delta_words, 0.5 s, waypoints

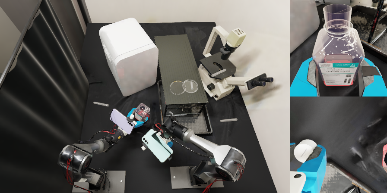R 93 983 264, -5 100 5, -61 -7 79, 39. L -33 971 443, 57 40 71, 77 5 -64, 82. Camera 1052, -1 86 51, 100 1 0

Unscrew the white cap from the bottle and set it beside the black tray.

R right 4 down 41 near 4 tipnear 2 ccw 1 tipright 3 close 39 L left 2 down 14 away 1 tipnear 3 ccw 1 tipright 2 close 41
